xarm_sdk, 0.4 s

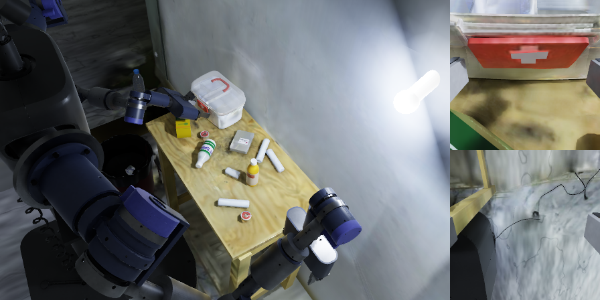R 414 -480 120, -1 0 -100, 0 -100 0, 90. L 467 251 65, 75 13 -64, 18 -98 0, 84. Camera 18 -787 1110, 31 58 -75, 88 -47 0
right.set_servo_cartesian([414.2, -479.6, 120.2, 179.9, 0.3, -0.3])
right.set_gripper_position(849)
left.set_servo_cartesian([467.1, 251.2, 64.8, 179.6, -50.1, 10.6])
left.set_gripper_position(794)

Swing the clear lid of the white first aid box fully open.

right.set_servo_cartesian([414.2, -479.5, 120.2, 179.9, 0.3, -0.3])
left.set_servo_cartesian([468.1, 252.3, 62.6, 179.6, -50.0, 10.6])
left.set_gripper_position(516)
